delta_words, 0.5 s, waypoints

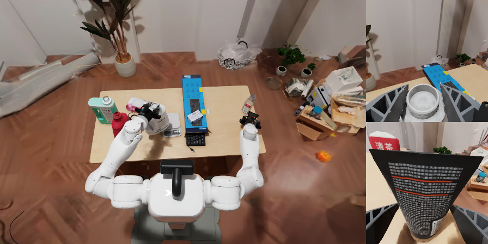R 516 1306 775, 33 52 79, 92 0 -39, 75. L -139 1008 690, 34 31 89, 94 -3 -35, 42. Camera 1351, 2 87 50, 100 -2 0

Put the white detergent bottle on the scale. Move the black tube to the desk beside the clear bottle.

R tipaway 0 open 1 L right 73 down 8 away 63 tipaway 0 close 42
